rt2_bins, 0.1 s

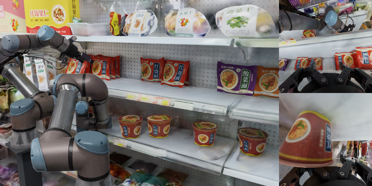R 503 494 111, 60 77 -22, -80 57 -17, 88. L 373 241 448, 83 2 -55, -2 100 0, 87. Camera -473 -996 632, 70 68 -24, 70 -72 0

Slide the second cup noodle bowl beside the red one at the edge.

0 128 125 128 128 128 126 0 128 128 128 128 128 128 0
